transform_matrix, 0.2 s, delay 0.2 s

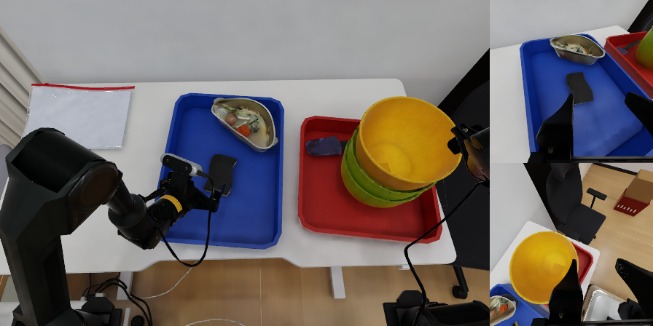R 243 -397 361, 30 -53 -80, -89 -45 -4, 69. L 315 107 141, 68 -42 -61, -45 -89 11, 83. Camera 7 17 849, 45 -1 -89, -1 -100 0
right matrix: 0.336 -0.894 0.296 0.243 -0.724 -0.446 -0.526 -0.397 0.602 -0.038 -0.798 0.361; gripper: 0.069
left matrix: 0.584 -0.448 0.677 0.315 -0.200 -0.887 -0.415 0.107 0.787 0.107 -0.608 0.141; gripper: 0.083

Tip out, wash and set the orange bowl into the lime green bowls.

right matrix: 0.338 -0.893 0.297 0.243 -0.724 -0.448 -0.524 -0.397 0.601 -0.038 -0.798 0.361; gripper: 0.070
left matrix: 0.592 -0.448 0.669 0.299 -0.212 -0.888 -0.407 0.117 0.777 0.100 -0.621 0.160; gripper: 0.084
